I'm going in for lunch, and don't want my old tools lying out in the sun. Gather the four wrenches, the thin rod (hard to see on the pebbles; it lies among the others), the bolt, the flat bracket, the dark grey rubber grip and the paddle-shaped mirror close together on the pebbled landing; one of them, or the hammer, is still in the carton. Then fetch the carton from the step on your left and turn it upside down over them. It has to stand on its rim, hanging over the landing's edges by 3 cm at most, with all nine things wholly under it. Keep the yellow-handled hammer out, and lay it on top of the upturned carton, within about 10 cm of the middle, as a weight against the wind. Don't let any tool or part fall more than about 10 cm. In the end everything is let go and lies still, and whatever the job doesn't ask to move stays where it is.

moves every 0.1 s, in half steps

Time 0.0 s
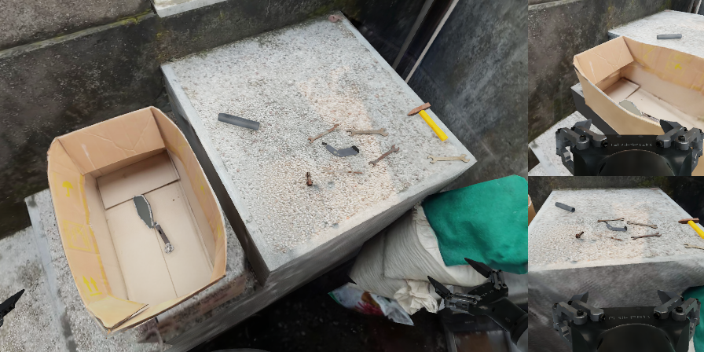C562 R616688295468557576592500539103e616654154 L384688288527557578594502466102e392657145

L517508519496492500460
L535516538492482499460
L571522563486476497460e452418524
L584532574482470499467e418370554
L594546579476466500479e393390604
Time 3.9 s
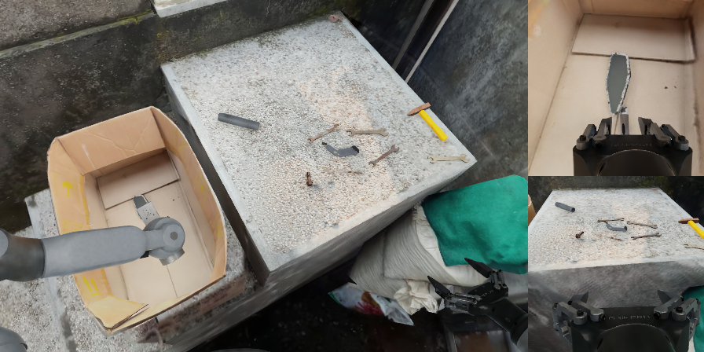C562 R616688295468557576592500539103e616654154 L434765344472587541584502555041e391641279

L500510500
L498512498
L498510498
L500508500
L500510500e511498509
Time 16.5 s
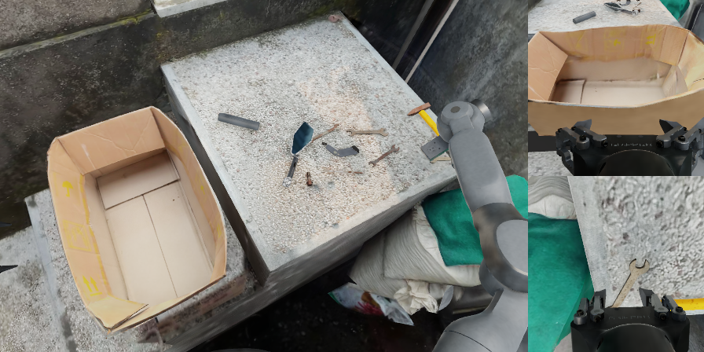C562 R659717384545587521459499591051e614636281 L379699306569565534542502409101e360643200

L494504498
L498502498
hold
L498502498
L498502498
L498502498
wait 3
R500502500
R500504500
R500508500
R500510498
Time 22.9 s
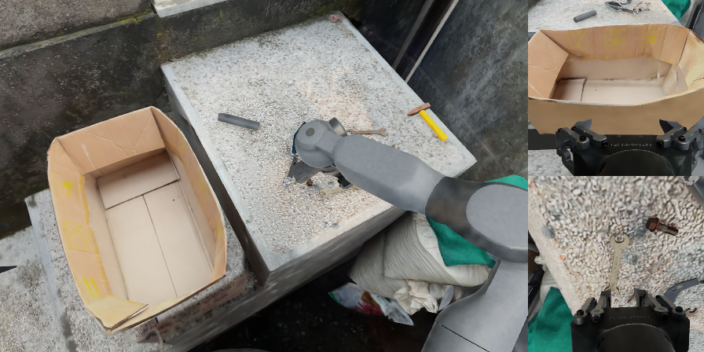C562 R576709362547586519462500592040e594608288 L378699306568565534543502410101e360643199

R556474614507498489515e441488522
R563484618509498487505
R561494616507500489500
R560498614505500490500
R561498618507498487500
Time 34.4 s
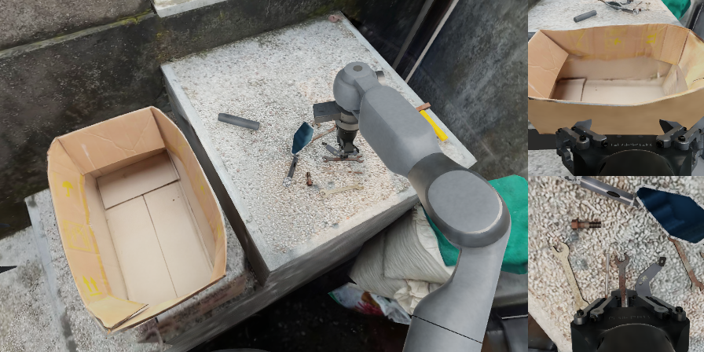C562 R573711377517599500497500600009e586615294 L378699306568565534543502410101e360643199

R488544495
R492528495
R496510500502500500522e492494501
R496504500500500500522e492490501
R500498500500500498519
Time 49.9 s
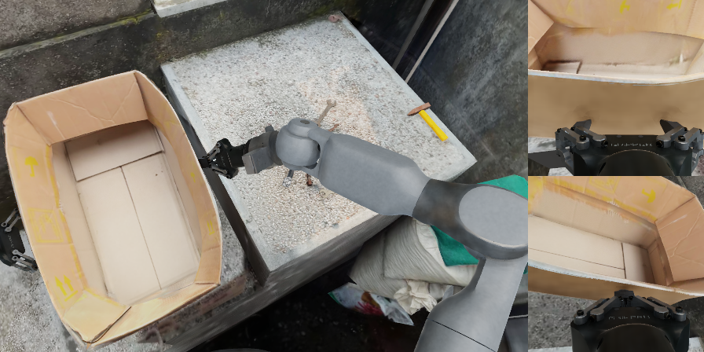C562 R470686356420558516470438572000e596615290 L395706317559563550543528414102e361646192

R476404442505486512500 L540384505535508510500
R478406441505484512500 L540386505537510509500
R478410441505484510500 L542388503537510511500
R478410441505484510500 L542390503535510512500
R478410443505484512500 L544388503535512512500
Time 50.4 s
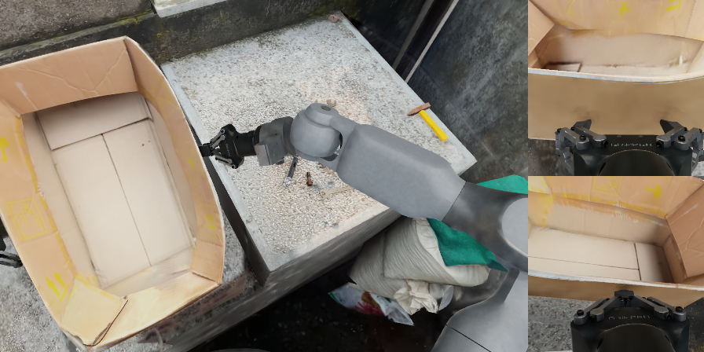C562 R472667352417553516471433568000e602609284 L395686318553556564539551423102e365653181

R478410443505484512500e519492483 L542388503535512512500
R480410445505484512500 L544388501535512514500
R482408447507482512500 L546388501535512514500
R486410451507482510500 L550390500535512514500
R487412453507484510500 L552392500535512514500
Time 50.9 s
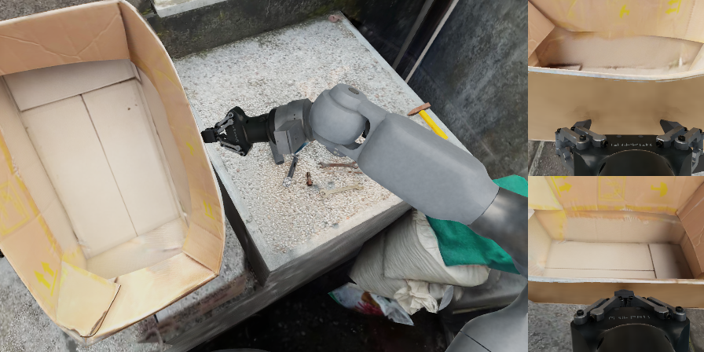C562 R475648349413547515471427562000e607607279 L396664319548544576531572438102e368658176

R487416457507486510500 L554394500537514513500
R489420457507486510500 L556400500535514514500
R489428459507488510500 L558410500535514514500
R489434461507490508500 L562414500535514516500
R489448461506490506500 L562428500533516516500
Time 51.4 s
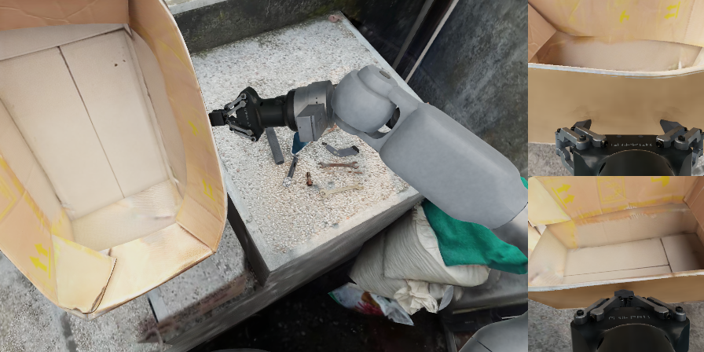C562 R480630348410541516475422557000e611604274 L399641321545526585519591462102e370662176

R489456459508490505500 L564438501533516516500
R483472459504490504500 L558464498521514509500
R475484458502488504500 L552482492508514503500
R469492458500488502500 L547490491504512502500
R469490460500488502500 L548490493504512502500
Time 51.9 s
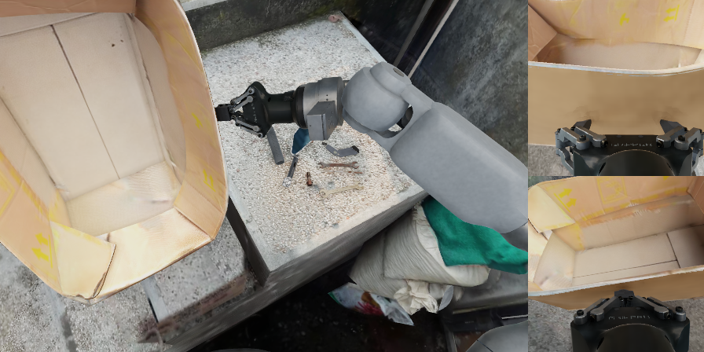C562 R482627348410540518476420555000e613604272 L401636322546519587514595472102e370664176

R469492460500488502500 L548490493502512502500
R469490460500490504500 L548488493504512502500
R469490462500490504500 L548488493504512502500
R469492460500488502500 L548490493504512502500
R469492460500488502500 L548490493502512504500
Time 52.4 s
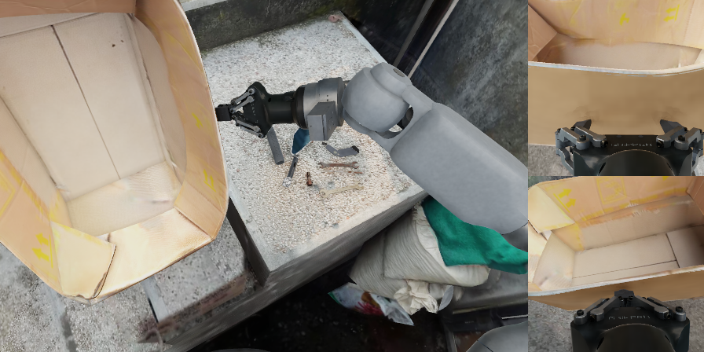C562 R482627348410539518476420555000e613604272 L401636322546519587514595472102e370664176

R469492460500488502500 L548488493502512504500
R467490460500488502500 L548488493504512502500
R467490462500488502500 L548490493504512502500
R467490462500488502500 L546490493504512502500
R467490460500488504500 L546490493504512502500
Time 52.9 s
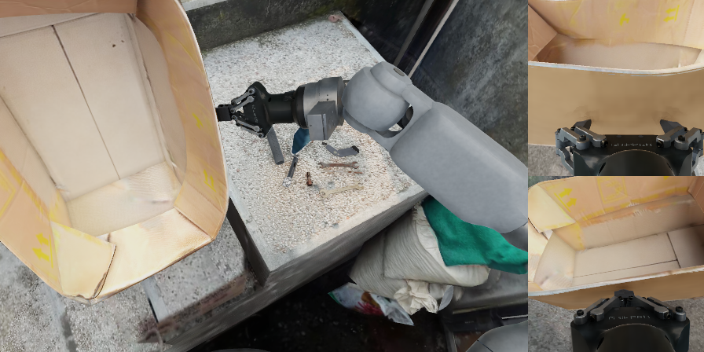C562 R482627348410540518476420555000e613604272 L401636322546519587514595471102e370663176

R467490460500488504500 L546490493504512502500
R467490460502488504500 L545490491504510502500
R473484460502490504500 L552482494508512505500
R479482459504490504500 L558474498515514509500
R496476466506492504500 L575460505527518514500
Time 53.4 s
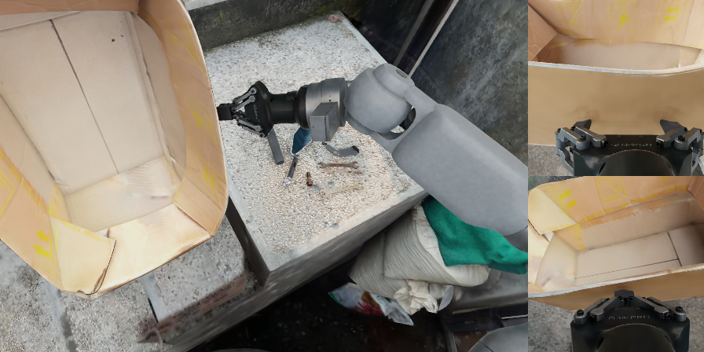C562 R483626348410538518477419554000e614604271 L401635322546517587512596475102e370664176

R510472469508492505500 L589454510535520517500
R518474475511492507500 L601456513537522517500
R516482477510494505500 L603466511533524518500
R498488472506492504500 L590478500521520513500
R492492469504490504500 L584486498519520511500
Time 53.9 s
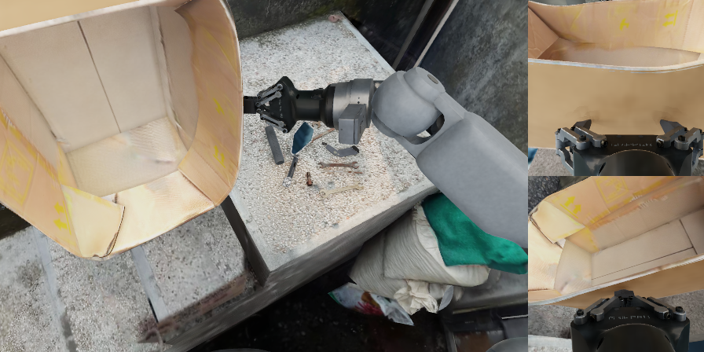C562 R493623351409535524481415549000e620607266 L411627329550499587498600502102e369664180

R494494470506490504500 L586488500523520512500
R496494472504492506500 L588490496519522513500
R484494467502490504500 L578492490513520509500
R480496467502488502500 L573494489513520509500
R477496466502488502500 L569496489513518509500
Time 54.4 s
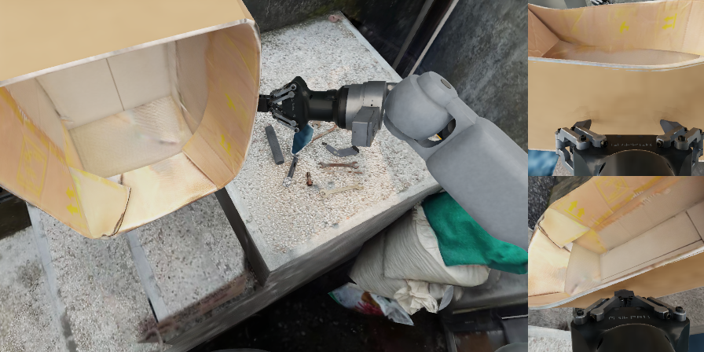C562 R499624353410533527483414548000e623609263 L416625332554491584493599515102e368664182

R480494469500490502500 L571496487511520509500
R478494468500488502500 L567498485509518509500
R476492468500488502500 L563498485509518507500
R478492470500488502500 L565498485509518507500
R478490470500490502500 L565498487509518507500
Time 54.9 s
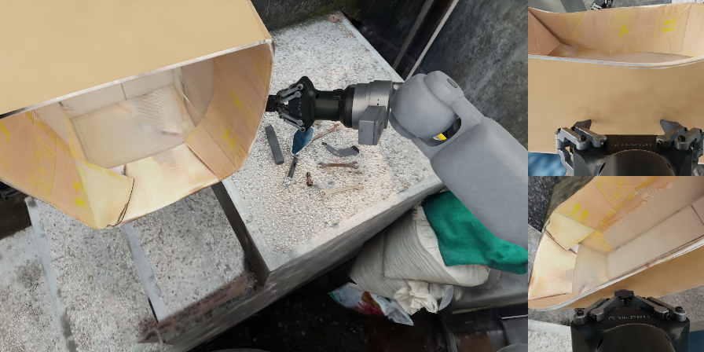C562 R502625354410534527482414548000e623609263 L419625333558488581489597523102e367663184

R476490470500490504500 L561498486507516508500
R471490466500490504500 L557498482504514506500
R467488464500488502500 L553498480502514504500
R467488464500488502500 L553498480500514504500
R467488466500488504500 L553498480500514504500
